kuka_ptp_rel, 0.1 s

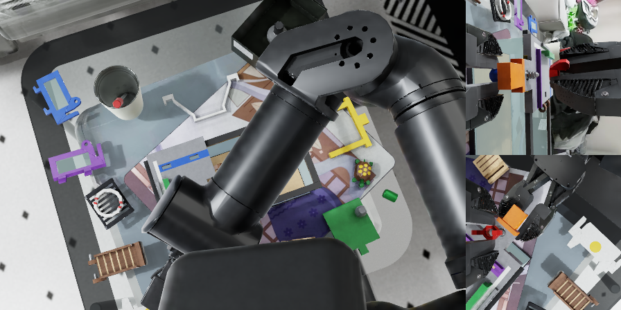R joints -91 -2 113 -124 -58 73 14, 208 36 167, 0 1 -100, 76 65 0, 19. L joints 10 12 -69 -53 -9 -52 76, 200 36 77, 99 0 -10, 0 -100 -1, 18. Camera 130 16 1174, 20 -7 -98, -33 -94 0

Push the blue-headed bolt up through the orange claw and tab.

R: PTP_REL {A1 0.01, A2 0.01, A3 0.08, A4 0.13, A5 0.09, A6 -0.09, A7 -0.01}
R: GRIP(0.0)
L: GRIP(0.0)
